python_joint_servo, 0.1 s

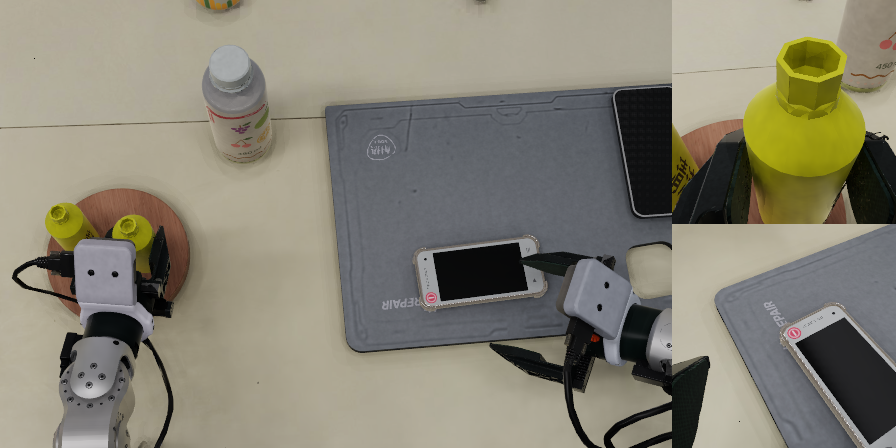R joints -9 -53 -7 -9 28 24 66, 275 -147 104, 34 82 -45, 92 -38 0, 82. L joints -13 21 13 -27 -19 53 -7, 350 204 94, 93 -8 -36, -8 -100 1, 36. Camera 68 21 962, 32 0 -95, -1 -100 0
right.servo_j([-0.165, -0.920, -0.120, -0.166, 0.493, 0.412, 1.148])
right.gripper.move(0.082)
left.servo_j([-0.228, 0.365, 0.219, -0.475, -0.336, 0.933, -0.115])
left.gripper.move(0.036)

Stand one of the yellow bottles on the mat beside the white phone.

left.servo_j([-0.226, 0.363, 0.216, -0.481, -0.336, 0.932, -0.113])
left.gripper.move(0.000)
